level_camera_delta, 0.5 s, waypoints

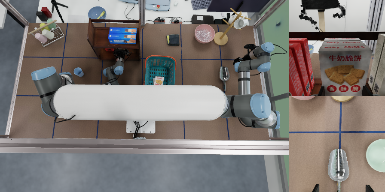R 817 1374 594, -13 99 3, 99 13 0, 87. L -207 1522 826, 2 37 93, 100 0 -2, 75. Camera 1611, 1 98 22, 100 -1 0

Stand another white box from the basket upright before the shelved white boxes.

L500498462500500500513
